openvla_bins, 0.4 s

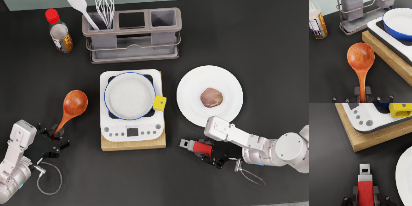R 121 112 1024, -67 4 74, 30 -90 32, 26. L -240 70 1019, 43 -56 71, 87 47 -16, 11. Camera 1028, 0 -34 -94

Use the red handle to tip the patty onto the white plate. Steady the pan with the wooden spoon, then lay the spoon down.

128 129 131 128 128 128 0 126 134 145 130 128 128 0
